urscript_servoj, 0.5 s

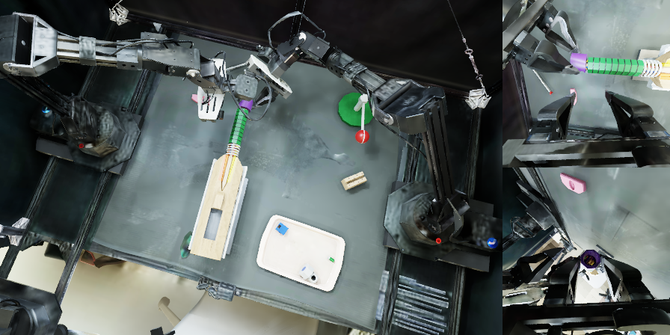R joints -37 44 -25 59 76 20, 178 79 116, -63 54 -56, -2 -73 -68, 35. L joints 22 -3 24 2 57 12, 140 137 142, 9 -18 -98, -99 -14 -6, 60. Camera -204 -40 936, 24 7 -97, 26 -97 0
servoj([-0.6491, 0.7759, -0.4413, 1.0362, 1.3198, 0.3489]) # right
rq_move(110) # right
servoj([0.3800, -0.0521, 0.4157, 0.0289, 0.9966, 0.2176]) # left
rq_move(9) # left

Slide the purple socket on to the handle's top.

servoj([-0.6414, 0.7984, -0.4857, 1.0329, 1.3270, 0.3675]) # right
rq_move(255) # right
rq_move(7) # left
